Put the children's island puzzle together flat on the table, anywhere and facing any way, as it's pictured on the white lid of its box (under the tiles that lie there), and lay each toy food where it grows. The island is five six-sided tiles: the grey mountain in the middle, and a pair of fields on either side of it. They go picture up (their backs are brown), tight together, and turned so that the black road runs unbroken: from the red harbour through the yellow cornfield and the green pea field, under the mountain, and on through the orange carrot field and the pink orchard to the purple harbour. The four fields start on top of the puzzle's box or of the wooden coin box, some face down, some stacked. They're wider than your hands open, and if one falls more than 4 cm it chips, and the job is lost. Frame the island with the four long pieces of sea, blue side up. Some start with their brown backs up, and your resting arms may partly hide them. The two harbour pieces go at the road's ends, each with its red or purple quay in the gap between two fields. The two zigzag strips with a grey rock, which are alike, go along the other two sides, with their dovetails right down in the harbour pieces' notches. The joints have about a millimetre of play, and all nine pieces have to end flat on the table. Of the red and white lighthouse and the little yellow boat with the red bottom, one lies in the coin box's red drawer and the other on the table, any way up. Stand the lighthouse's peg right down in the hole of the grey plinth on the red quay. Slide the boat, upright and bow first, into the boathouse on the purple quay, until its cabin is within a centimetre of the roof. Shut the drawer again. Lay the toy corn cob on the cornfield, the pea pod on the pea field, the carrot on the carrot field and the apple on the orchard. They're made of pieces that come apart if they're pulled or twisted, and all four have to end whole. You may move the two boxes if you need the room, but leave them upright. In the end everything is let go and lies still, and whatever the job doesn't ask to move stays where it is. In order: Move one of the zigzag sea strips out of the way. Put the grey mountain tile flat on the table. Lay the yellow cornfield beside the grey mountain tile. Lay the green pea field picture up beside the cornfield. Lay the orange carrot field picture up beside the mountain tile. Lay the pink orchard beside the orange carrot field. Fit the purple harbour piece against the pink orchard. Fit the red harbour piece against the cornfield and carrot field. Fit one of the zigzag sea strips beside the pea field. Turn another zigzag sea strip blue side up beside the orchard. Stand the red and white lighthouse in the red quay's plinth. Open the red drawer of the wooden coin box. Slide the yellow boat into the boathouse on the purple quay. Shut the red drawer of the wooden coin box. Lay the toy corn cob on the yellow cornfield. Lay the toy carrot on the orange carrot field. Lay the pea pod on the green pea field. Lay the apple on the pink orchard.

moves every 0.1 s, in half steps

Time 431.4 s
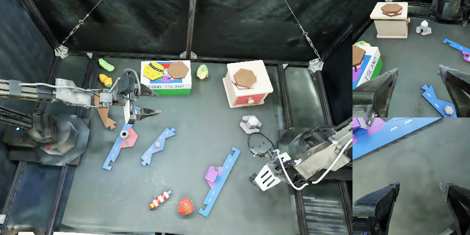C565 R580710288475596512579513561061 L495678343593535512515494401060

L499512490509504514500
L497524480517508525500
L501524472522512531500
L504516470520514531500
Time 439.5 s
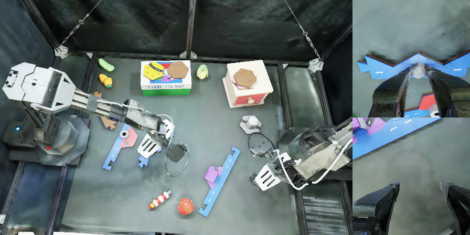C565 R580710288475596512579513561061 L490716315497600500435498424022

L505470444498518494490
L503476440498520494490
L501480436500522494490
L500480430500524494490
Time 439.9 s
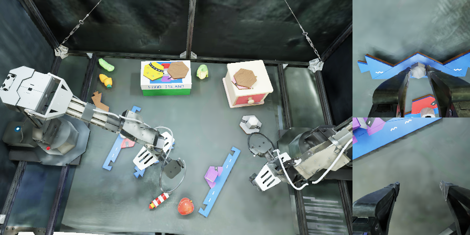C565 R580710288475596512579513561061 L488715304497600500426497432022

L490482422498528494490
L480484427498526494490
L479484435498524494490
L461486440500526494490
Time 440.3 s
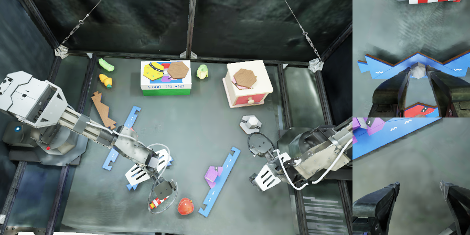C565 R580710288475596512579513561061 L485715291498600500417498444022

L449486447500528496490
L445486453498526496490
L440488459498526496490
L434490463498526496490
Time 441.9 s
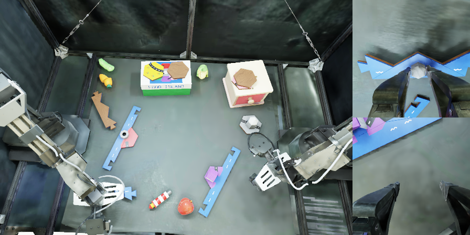C565 R580710288475596512579513561061 L451715271499600499401499488022

L494516500
L494520502
L494516502
L496512504
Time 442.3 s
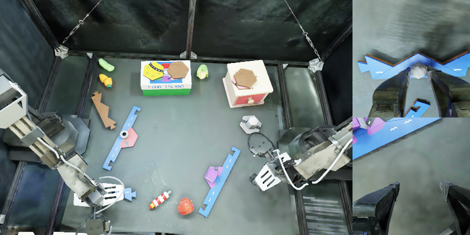C565 R580710288475596512579513561061 L450717271500600499401499488022

L496510504
L496510504
L496512504
L496508504502500500514
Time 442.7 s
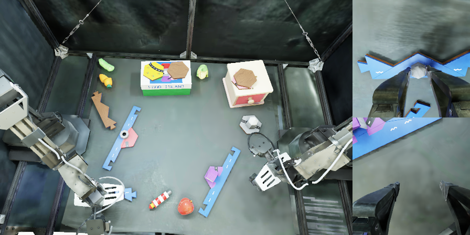C565 R580710288475596512579513561061 L450718271500600499401499488022

L496506504502500500514
L498504504502500500511
L498504504
L498504504
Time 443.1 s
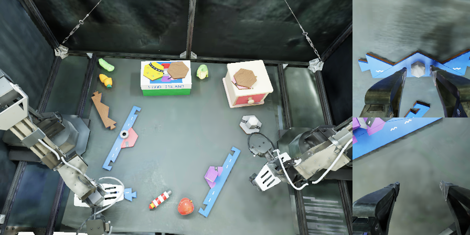C565 R580710288475596512579513561061 L450719271500600499401500488034

L498504504
hold
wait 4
L498494500
L498488500
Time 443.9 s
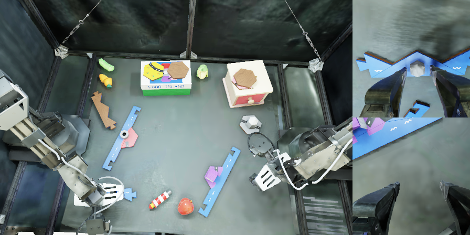C565 R580710288475596512579513561061 L449719271499600500401499488034

L500482500
L502476496
L504454502498498498500
L504432508496494498500
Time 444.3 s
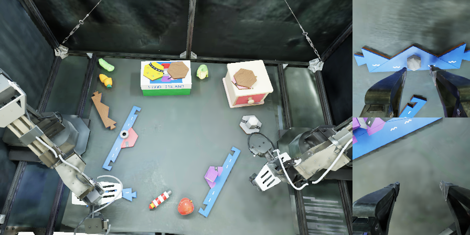C565 R580710288475596512579513561061 L448715273498600501401498488034

L506414538496482496500
L508406568496470496500
L507404588496464498500
L501408598498464500500
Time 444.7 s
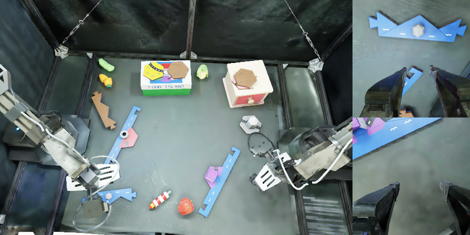C565 R580710288475596512579513561061 L448700284499600500404499472034

L497410598498462500500
L495412596498464500500
L499442562498476498500
L503468526498490498500
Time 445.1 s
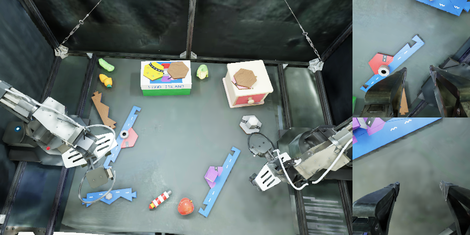C565 R580710288475596512579513561061 L447689299498600499411498454034

L506486502
L508488498
L510488495
L510490495
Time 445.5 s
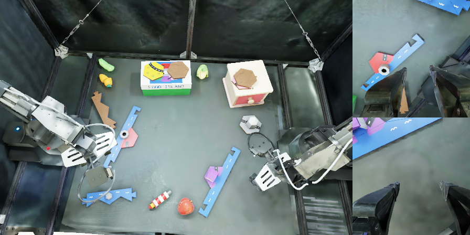C565 R580710288475596512579513561061 L447688299498600499411498455034

L506492498
L504496500
hold
R496498508502504500500
R490494533506518498500
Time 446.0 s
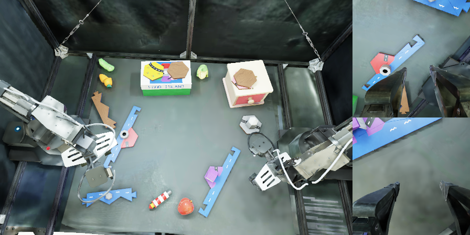C565 R580710289476596513580512559061 L447687299498600499411498455034

R482488567512538497500
R473476602518558499500
R475466628522572499500
R486458645526582497500
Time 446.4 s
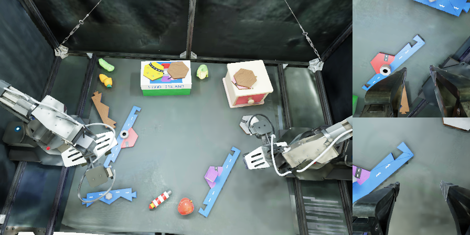C565 R578707307487594531596504528061 L447687299499600499411498455034

R502452654530586494500
R520448651530586494500
R533448640530582494500
R538450618526572495500
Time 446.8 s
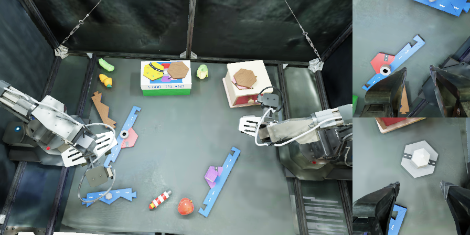C565 R583699332513587547597498476061 L447687299499600499411498455034

R537456592522558495500
R525468559516538497500
R510480530508518500500
R497488512504506502500
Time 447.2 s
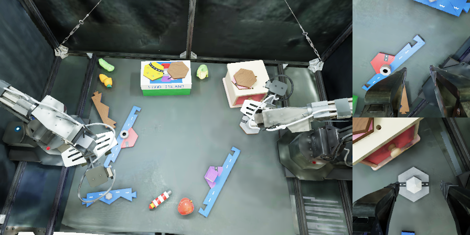C565 R588695342526583549590498456061 L447687299499600499411498455034

R494492506
R492492504
R492492504
R492492504
R494494502
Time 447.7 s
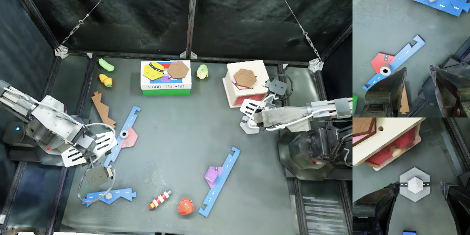C565 R587694342526583549590499456061 L447687299499600499411498455034

R498498502
hold
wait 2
R498516500
R498544500
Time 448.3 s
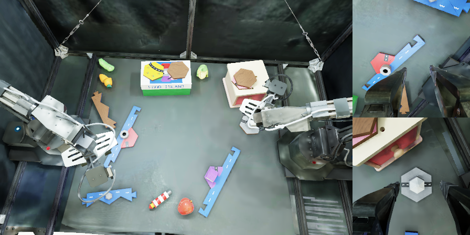C565 R586695342525583550589500455061 L447687299499600499411498455034

R502556500
R508540500
R510520499
R510508499
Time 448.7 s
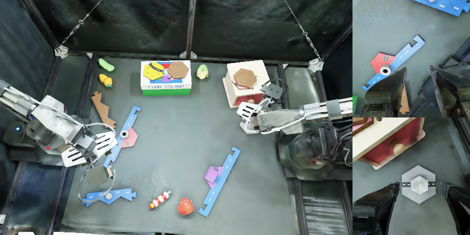C565 R586701342524583550590501455061 L447687299499600499411498455034

R510506499
R510506497
R510506497
R506504498
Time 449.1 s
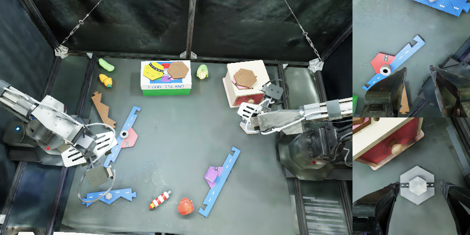C565 R586701342525583550590500455061 L447687299499600499411498455034

R504502500
hold
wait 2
R498512500
R500522500
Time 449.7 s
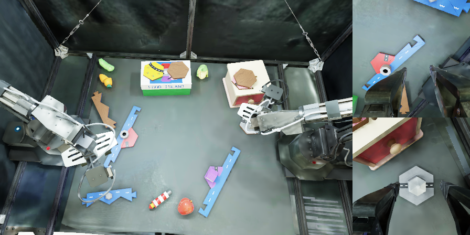C565 R587702342525583550590499455061 L447687299499600499411498455034

R500528500
R500526500
R500524500
R500520500
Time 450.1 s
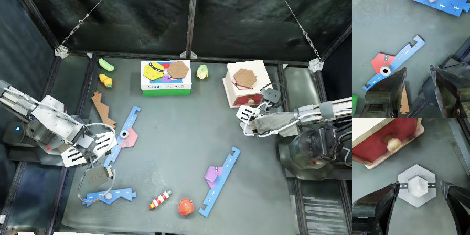C565 R587707342525583550589499455061 L447687299499600499411498455034

R500518500
R498516500
R500516500
R502516500
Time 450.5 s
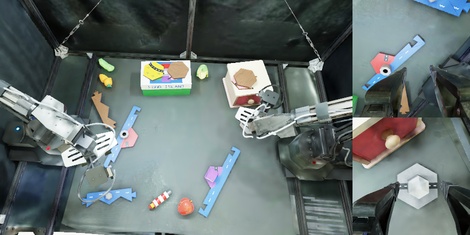C565 R587710342525583550589499455061 L447687299499600499411498455034

R502514500
R500512500
R500512500
R500510500
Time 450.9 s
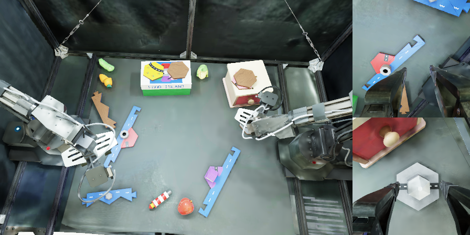C565 R587712342525583550589499455061 L447687299499600499411498455034

R502510500
R502508500
R500508500
R500510500
